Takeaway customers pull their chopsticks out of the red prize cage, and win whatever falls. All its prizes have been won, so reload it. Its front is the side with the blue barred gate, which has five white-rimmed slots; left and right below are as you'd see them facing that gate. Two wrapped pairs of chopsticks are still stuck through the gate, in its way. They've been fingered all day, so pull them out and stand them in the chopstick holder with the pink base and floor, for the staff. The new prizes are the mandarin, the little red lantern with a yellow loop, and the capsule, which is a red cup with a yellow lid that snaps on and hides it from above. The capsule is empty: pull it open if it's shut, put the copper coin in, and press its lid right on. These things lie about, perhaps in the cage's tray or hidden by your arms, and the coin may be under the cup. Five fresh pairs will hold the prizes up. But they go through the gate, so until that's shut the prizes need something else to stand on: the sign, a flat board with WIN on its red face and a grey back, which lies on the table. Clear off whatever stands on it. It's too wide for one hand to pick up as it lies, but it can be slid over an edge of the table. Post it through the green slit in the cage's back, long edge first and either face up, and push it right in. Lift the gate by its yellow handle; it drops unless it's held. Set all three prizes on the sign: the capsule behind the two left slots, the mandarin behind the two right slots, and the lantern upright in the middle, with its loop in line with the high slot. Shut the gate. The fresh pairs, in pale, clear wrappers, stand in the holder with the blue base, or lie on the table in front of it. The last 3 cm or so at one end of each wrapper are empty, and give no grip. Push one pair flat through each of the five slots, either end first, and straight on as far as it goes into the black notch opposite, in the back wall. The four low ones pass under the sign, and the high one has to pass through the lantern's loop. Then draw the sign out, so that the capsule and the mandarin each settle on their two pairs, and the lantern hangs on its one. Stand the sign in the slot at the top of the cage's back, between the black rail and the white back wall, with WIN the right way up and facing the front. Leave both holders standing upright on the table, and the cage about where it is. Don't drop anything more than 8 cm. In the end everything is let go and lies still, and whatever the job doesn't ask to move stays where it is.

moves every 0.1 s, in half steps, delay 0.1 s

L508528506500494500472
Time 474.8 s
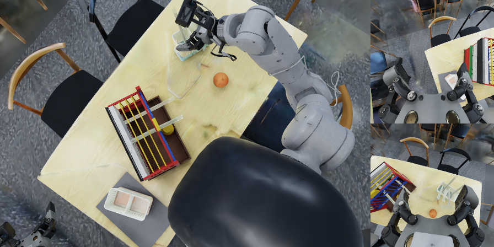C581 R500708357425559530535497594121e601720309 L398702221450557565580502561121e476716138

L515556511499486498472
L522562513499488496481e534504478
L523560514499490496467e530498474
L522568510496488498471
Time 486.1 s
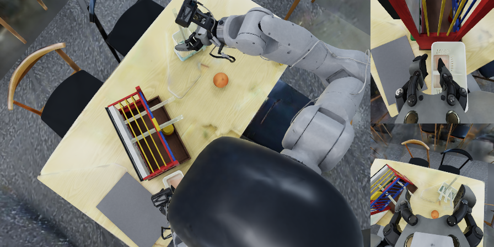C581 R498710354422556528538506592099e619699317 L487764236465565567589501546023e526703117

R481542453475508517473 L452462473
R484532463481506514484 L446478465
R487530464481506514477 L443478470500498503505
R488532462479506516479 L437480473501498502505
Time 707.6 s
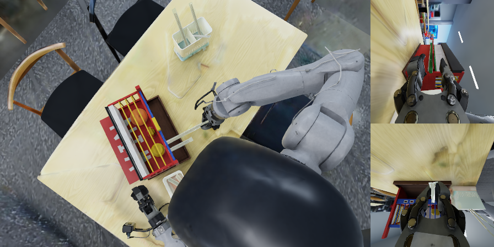C581 R522774296472595485547500412009e616698320 L457770236441501581500400501033e543718150

R492500497
R495500497
hold
hold
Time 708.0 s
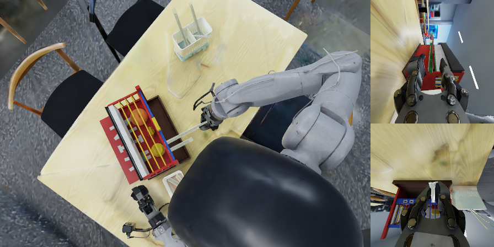C581 R521774295472595485547500412009e615700320 L457770236441501581500400501033e543718150

hold
R485502492500500500509
R467502484
R447500472
R436498466
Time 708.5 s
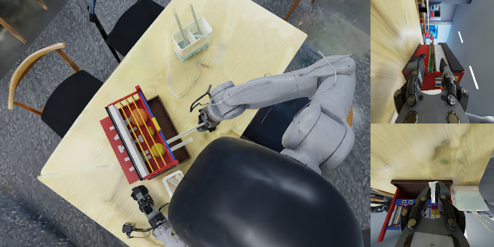C581 R517775293473595486547500412009e612705318 L457770236441501581500400501033e543718150

R429496461
R426496461
R432496464e432534495
R441496469e439520503
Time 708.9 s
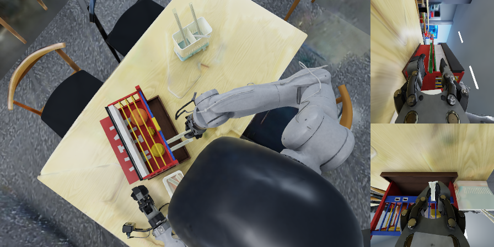C581 R503775286472595485546500411010e599717314 L457770236441501581500400501033e543718150

R458496479
R469496482
R475498487
R475498487e471496512
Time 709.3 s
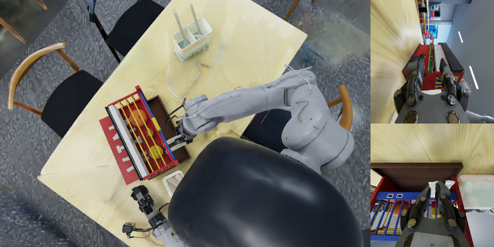C581 R497774282472595485547500412010e591719314 L457770236441501581500400501033e543718150

R485500492e480490517
R492498499
R496496501500500503514
R498496501500500503511
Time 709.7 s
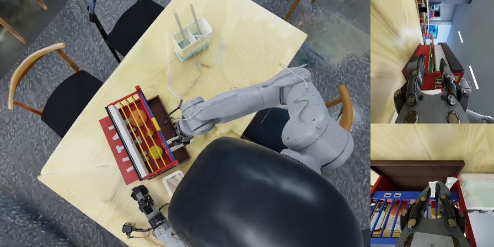C581 R495775281472595485547500412013e588719315 L457770236441501581500400501033e543718150

R501498502500500500507
Re498492510
R515474508e510476523
R530448519
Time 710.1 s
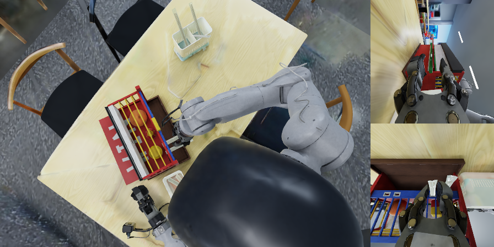C581 R496773281472595484547499412020e590716317 L457770236441501581500400501033e543718150

R540446537505498503500
R546458547510496505500
R552466550510496502500e555430542
R548482559515492503500e553424539
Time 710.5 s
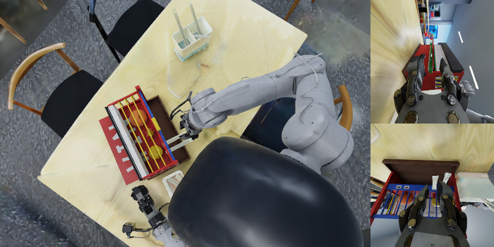C581 R504763288470595487549503413020e598707323 L457770236441501581500400501033e543718150

R543496571522490504500
R544506573524488506500
R534506545514492504500
R535506546514494501500
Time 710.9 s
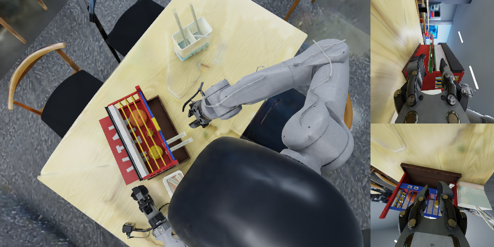C581 R511763300467594498554517418020e607694328 L457770236441501581500400501033e543718150

R534502555518490506500
R543504568522488504500
R535504546514494501500
R534506545515494503500
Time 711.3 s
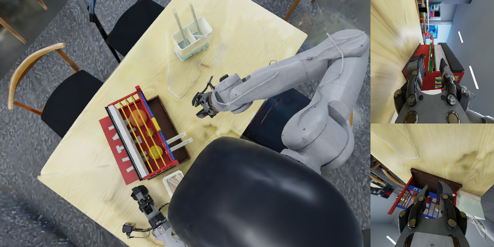C581 R517764310463593506559528424020e614683329 L457770236441501581500400501033e543718150

R533504556521488506500
R545506564523488502500
R540506561528488499500
R533506559536488498500
